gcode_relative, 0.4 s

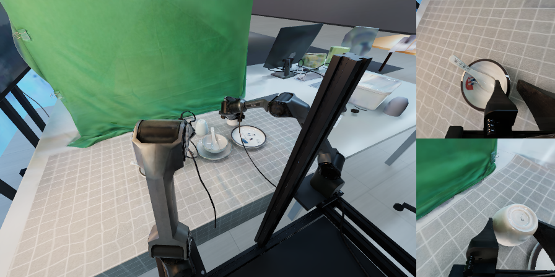R 528 -215 50, 51 -54 -67, -72 -69 1, 69. L 360 236 61, 40 37 -84, 34 -91 -24, 38. Camera -189 281 602, 70 -32 -64, -42 -91 0

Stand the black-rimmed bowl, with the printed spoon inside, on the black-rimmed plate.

T1 G91 G1 X-0.6 Y-2.0 Z-9.4 A-0.1 B0.0 C-0.1 S45.3
T2 G91 G1 X0.3 Y0.3 Z-5.1 A0.2 B0.2 C-0.2 S0.0
